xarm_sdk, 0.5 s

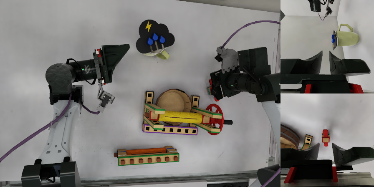R 444 -206 61, 7 3 -100, 37 -93 -1, 48. L 543 168 166, 21 -98 0, 1 0 -100, 22. Camera 449 208 702, -5 -17 -98, 4 -99 16
right.set_servo_cartesian([443.8, -206.2, 61.2, -179.7, -4.2, 21.6])
right.set_gripper_position(473)
left.set_servo_cartesian([542.8, 168.2, 166.3, -90.1, 0.8, -168.0])
left.set_gripper_position(211)

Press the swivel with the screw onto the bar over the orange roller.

right.set_servo_cartesian([441.8, -207.7, 30.6, -179.8, -4.2, 22.1])
left.set_servo_cartesian([542.8, 168.3, 166.5, -90.1, 0.8, -168.0])
left.set_gripper_position(215)
